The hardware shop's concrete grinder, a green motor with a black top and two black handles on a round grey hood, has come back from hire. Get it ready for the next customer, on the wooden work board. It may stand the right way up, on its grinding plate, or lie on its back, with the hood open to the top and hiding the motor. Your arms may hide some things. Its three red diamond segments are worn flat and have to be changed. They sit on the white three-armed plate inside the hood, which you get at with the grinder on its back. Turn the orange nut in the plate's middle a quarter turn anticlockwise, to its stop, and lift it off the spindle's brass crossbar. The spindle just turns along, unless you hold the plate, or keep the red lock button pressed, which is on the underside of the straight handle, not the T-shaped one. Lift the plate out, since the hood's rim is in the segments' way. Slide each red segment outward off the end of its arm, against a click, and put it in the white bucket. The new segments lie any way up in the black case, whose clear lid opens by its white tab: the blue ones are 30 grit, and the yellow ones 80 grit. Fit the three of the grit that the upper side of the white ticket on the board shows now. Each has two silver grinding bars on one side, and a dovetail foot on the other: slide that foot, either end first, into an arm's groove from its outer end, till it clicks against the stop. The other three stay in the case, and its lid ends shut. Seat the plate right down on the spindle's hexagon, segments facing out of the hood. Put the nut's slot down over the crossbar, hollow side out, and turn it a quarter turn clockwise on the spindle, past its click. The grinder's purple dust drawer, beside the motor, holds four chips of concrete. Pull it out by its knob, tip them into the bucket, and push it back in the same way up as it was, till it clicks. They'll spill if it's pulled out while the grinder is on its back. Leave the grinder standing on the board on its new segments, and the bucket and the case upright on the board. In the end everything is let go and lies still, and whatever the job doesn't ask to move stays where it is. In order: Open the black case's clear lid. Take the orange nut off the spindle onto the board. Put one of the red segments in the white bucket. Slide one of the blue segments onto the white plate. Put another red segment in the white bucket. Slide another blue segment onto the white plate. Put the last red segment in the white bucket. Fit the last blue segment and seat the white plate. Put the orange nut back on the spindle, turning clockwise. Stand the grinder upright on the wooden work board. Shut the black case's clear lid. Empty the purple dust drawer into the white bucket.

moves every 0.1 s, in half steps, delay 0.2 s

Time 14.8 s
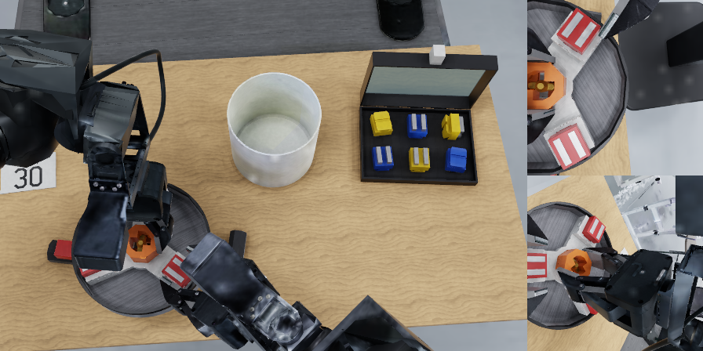C567 R474689299435558549560500580041e565656212 L460697309498595470400500505044e409615277

R494512504e513500519
R494514504e516500521
R498514506
R496512504 L500500498498484500490
R498510502 L500500498498468500490
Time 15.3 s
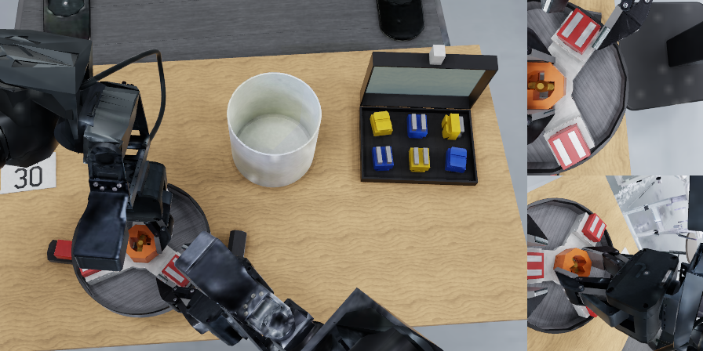C567 R472691300434557549560500580041e566656215 L460697309498595470400500505044e409615277

R498506502500498500460e513500515 L500500498500462500490
R498504500500498502460e517500517 L502500498500462500490
R500504500500498500472 L502500498500462500490
R498504498500500500473 L502502498500462500490
R498504498500500500473 L502500498500462500490
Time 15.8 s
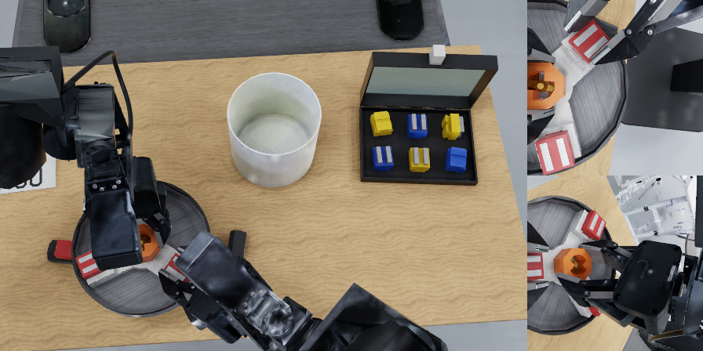C567 R472692300434557549559500581028e568656218 L460697309507595470403500476044e402616272

R498504498500500500473 L502500498500462500490
R498504498e511498513 L502502498500462498490
R498504498e513498517 L502502498500462498490
L502500498500460500490
R498504498 L502500498500460500490
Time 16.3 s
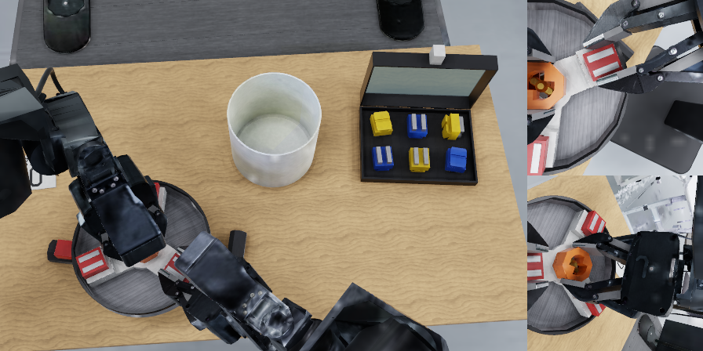C567 R472692300434557549560500580028e569656219 L461697309517595475417500444044e395617265

R498504498 L502502498500462498490e484516471
R498504498 L502502498500464498490e488518471
L502500498500462500490
Re509498513 L502502498500460500490
Re511498515 L502502498500462498490
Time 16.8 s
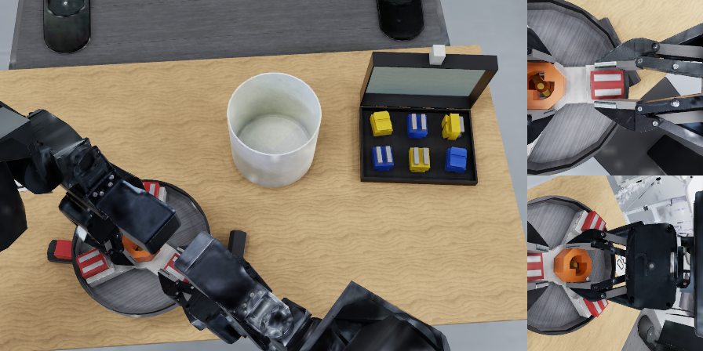C567 R472692300434557549559499580028e570656220 L460697309525595482442500418044e390620259

L502500498500462498490
L502500498500462500490
L504502498500462500490
L504502498498462500490
L502502498498462500490
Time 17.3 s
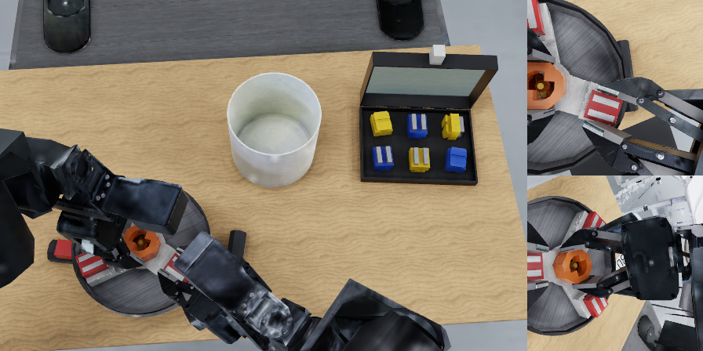C567 R472692300434557549559500580028e572656222 L460697309529595493475500403044e389623254

L504502498500462498490
Re509498513 L504502498500462498490
Re509498513 L504502498500484500490
L504502498500504500490
L504502498500508500490
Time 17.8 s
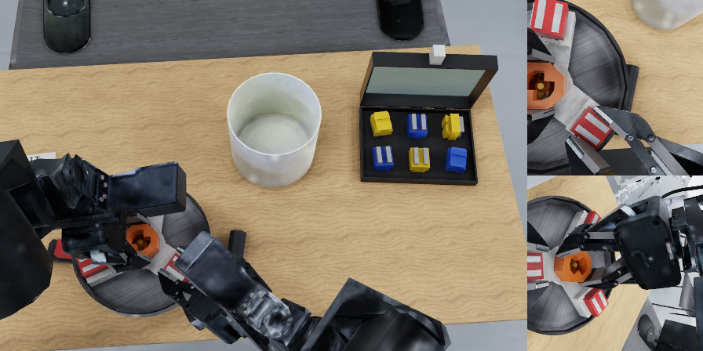C567 R472692300434557549560500580028e573656222 L460697310530595502507500400044e390627251

L504502498
L504502498
L504502498
L504502498
L504502498
L504502498
L504502498
L504502498
L504502498
L504502498
L504502498
L504502498
R500502500 L502500498500506500490
R500500500 L498498498500512500490
L500496500500508500490
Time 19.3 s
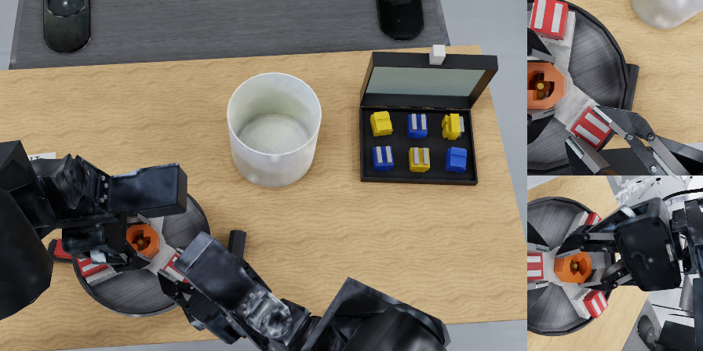C567 R472692300434557549559500581028e573655223 L460697310530595502505501400044e390627251

L500492500
L500490500
L498486500
L500484500
L502482502
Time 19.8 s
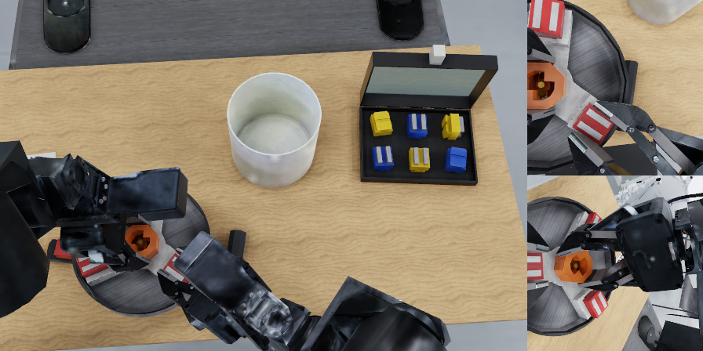C567 R472692300434557549559500581028e573655223 L460696309530595501501501400044e390626251

Re509498509 L502474502
Re509498511 L502468502
L502476504
L500480504
L498480502
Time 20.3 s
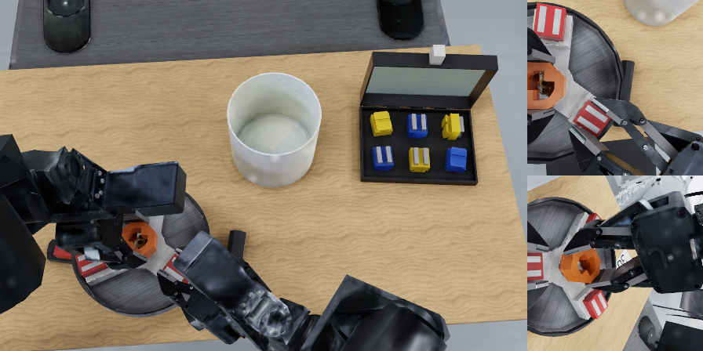C567 R472692300434557549559500581028e574655224 L460691309530595501500501400044e389624252

L500478504
L500478504
L500478504
L500480504
L500482504
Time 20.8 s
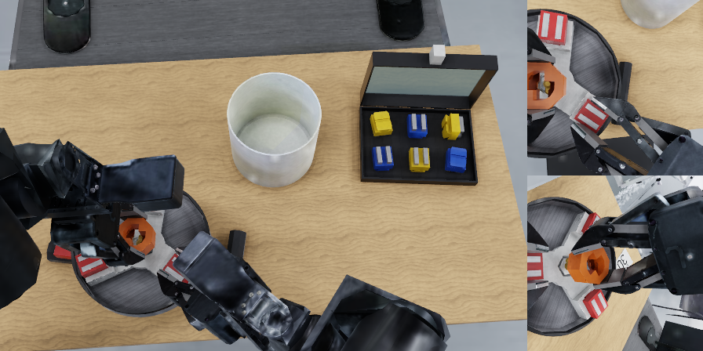C567 R472692300434557549559500581028e574655225 L460688309530595501500501400044e388623252

L500488504
L500492504
L500494504
L500494502
L500496502
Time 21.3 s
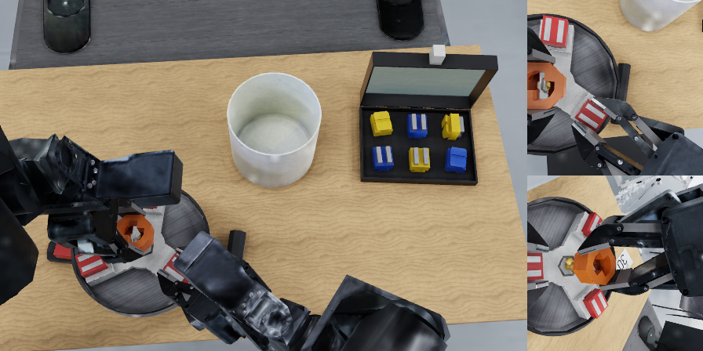C567 R472692300434557549559500581028e574655225 L460685309530595501500501400044e387622252

L500496502
L500496504
L500496504
L500496502
L500496502
L500496502
L500496502
L500496504
L482484497500494500490
L465474489500488500490
L447472484500480498490
L441476482500478498490
L437478479500478500490
L437486477500478500490
L434496477500476498490
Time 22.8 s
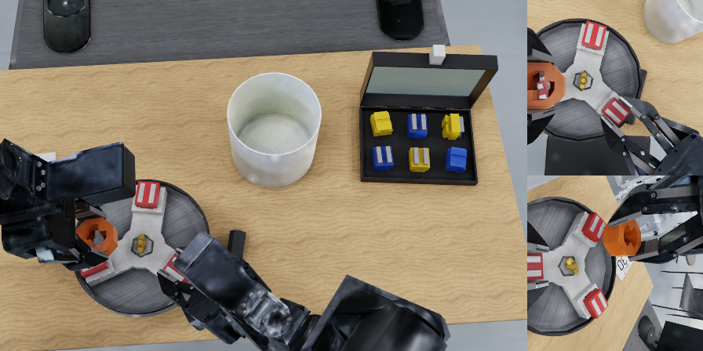C567 R472692300434557549559500581028e574655225 L449680305530595505515500401044e381618245

L430500477500476500490
L457500487500486500490
R500496500 L459504487500486500490
R500494500e507498511 L445508480500480498490
R500492500e507498511 L431508479500478500490
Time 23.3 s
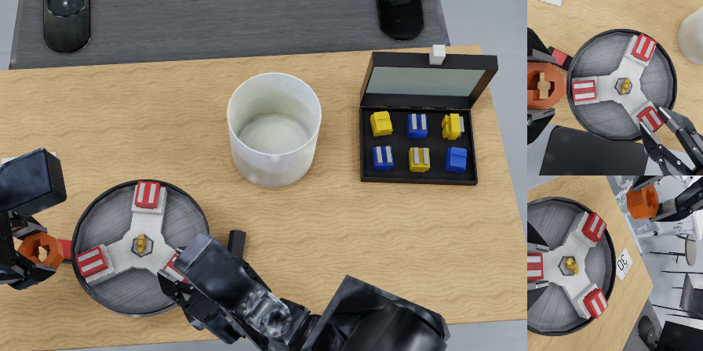C567 R472692300434557549559500581028e574655225 L434679300529595510532500405044e374613232

R500484500 L441524480500478500490
R498478500 L445542482500476500490
R498474502 L449550480498478500490
R496472502 L463558487498486500490
R496470504 L479568490498492500490
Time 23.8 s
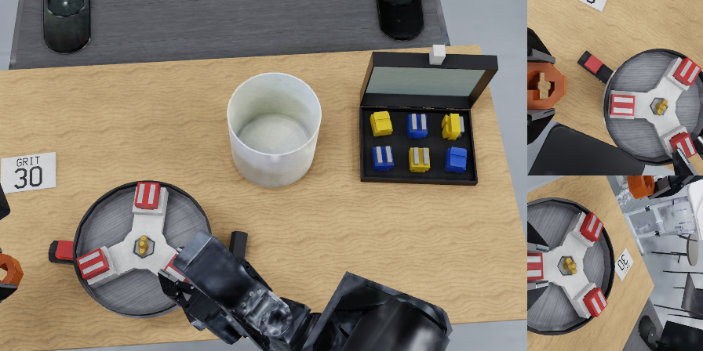C567 R472691300434558548559500581028e575655226 L421685296528595516550500413044e370608222

R494468504 L489572491498492500490e515540487
R496466504 L494574494e519546489
R494462504 L500576496
R494462504 L502574494
R494470504 L502546496
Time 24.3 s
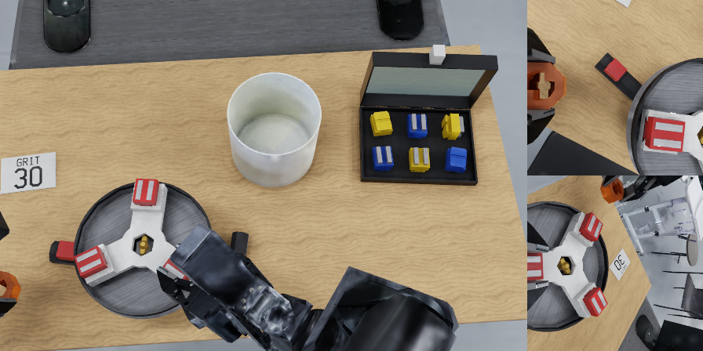C567 R473686300435559548559500581028e574655227 L416701295526595518556501417044e373614218

R496480504 L500538498
R496486502 L500538502
R496488502 L502540498
R496488502e505498510 L502530500
R496488502e505498510 L502524500
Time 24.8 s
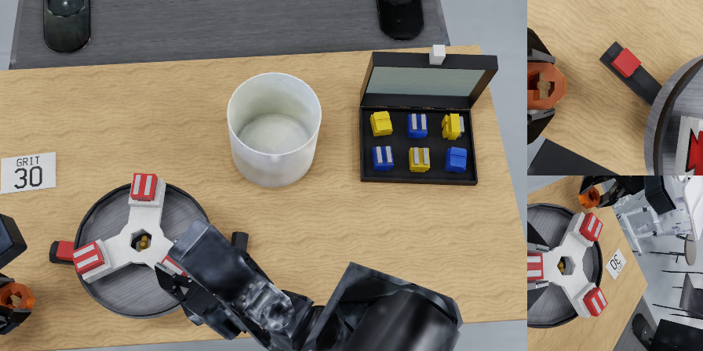C567 R472683300435558548559500581028e574655228 L416714294526595517556500417044e376621218

R496490504 L502520500
R496490502 L502514500
R496492500 L500514502
R496492500 L500514502
R496492502 L502516500
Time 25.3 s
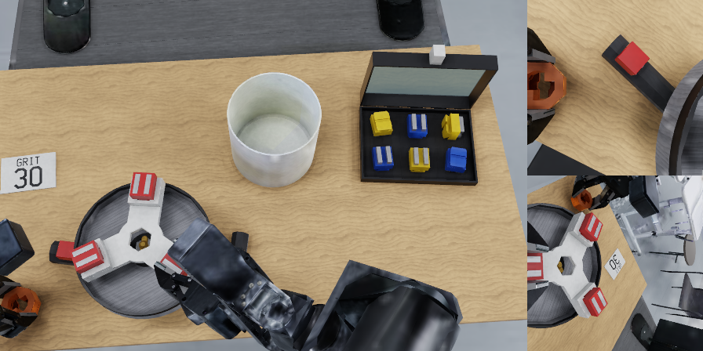C567 R472683300434558548559500581028e574655229 L416719294526595517556500417044e378624218

R496492502 L502514500
R496492500 L502510500500502500515
R496492500 L500504500500500500515
R496492500 L502500500500500500513
R496492500
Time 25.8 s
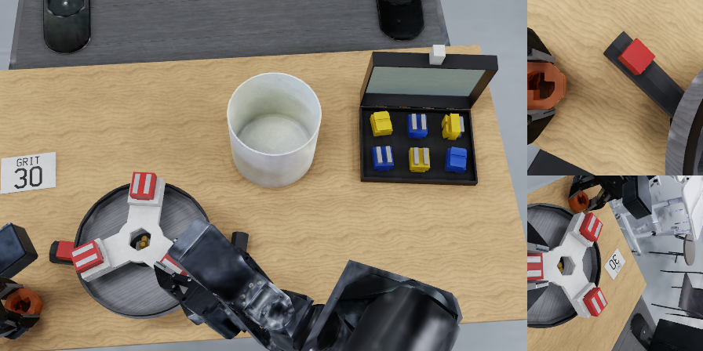C567 R472683300434558549559500581028e574655229 L416722294526595517556500417049e379625219

R496492502
R496492502
R498494500
R498494500
R498494500
R498496500
R498496500
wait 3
Le487480517
Le475460536
L492500501e473448546
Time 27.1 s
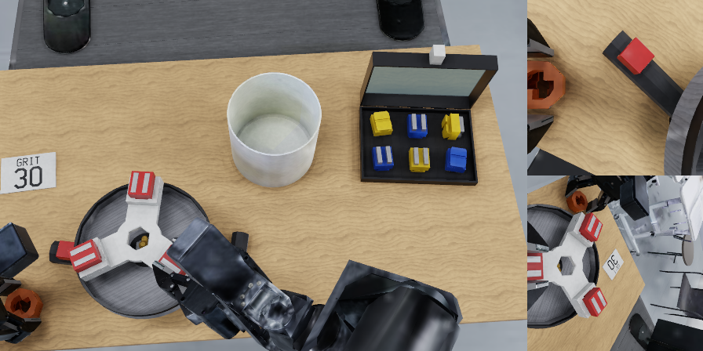C567 R472682300434557549559500581028e574655229 L416722294526595517556500417057e378624220

L494500502e478448549
L494500502e482448549
L492500501e486448551
L492498501e490448551
L490498501
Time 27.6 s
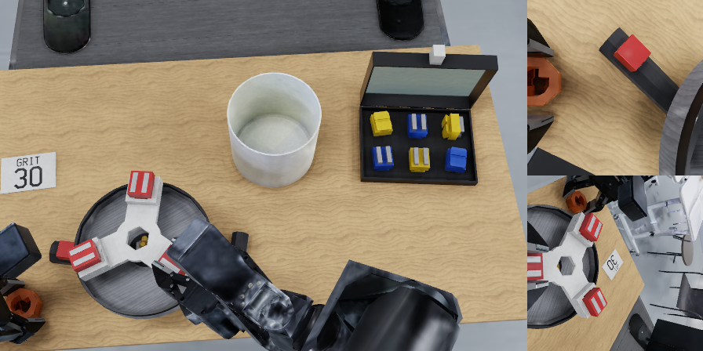C567 R472682300434557549559500581028e574655229 L417722294527595517556499417057e374613230

L490498503
L494500502
hold
hold
R518492501500494500490 L498480500
